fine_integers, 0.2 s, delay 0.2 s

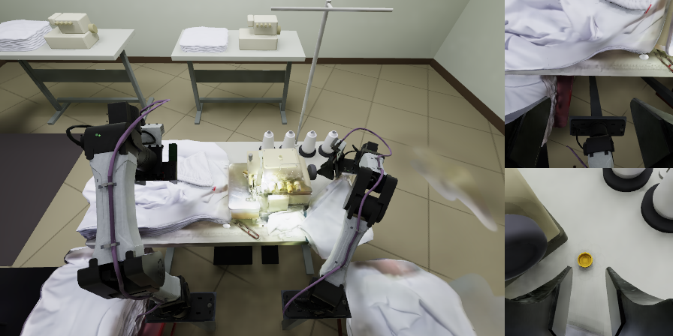R 495 -318 69, 53 75 -40, 80 -60 -8, 36. L 274 256 298, 46 -2 -89, 1 -100 3, 87. Camera -117 5 829, 63 -3 -77, -2 -100 2
49496,-31801,6908,-20356,-9453,-12778,3606,27387,25559,29830,30314,321,7354,8700

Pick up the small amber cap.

50133,-30087,3097,-19664,-9582,-12337,3570,27382,25557,29834,30313,320,7354,8700
